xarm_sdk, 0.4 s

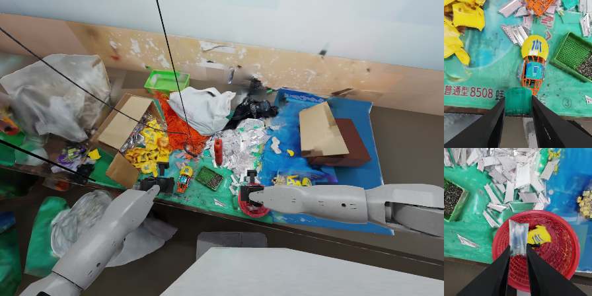R 353 -66 115, 27 1 -96, 0 -100 -1, 24. L 393 329 116, 33 -10 -94, -7 -99 8, 38. Base. Head 0 64. Camera 163 57 997, 44 1 -90, 1 -100 -1
right.set_servo_cartesian([353.3, -66.2, 115.2, -179.5, -15.9, -0.3])
right.set_gripper_position(222)
left.set_servo_cartesian([393.2, 328.8, 116.0, 174.9, -19.7, -2.5])
left.set_gripper_position(357)
base.move(0.0, 0.0, 0.0)
head.move(0.0, 64.0)

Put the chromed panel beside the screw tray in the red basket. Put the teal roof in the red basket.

right.set_servo_cartesian([345.4, -90.1, 89.3, -179.5, -15.4, -0.5])
right.set_gripper_position(166)
left.set_servo_cartesian([383.4, 282.9, 119.6, 172.8, -18.8, -7.1])
left.set_gripper_position(305)
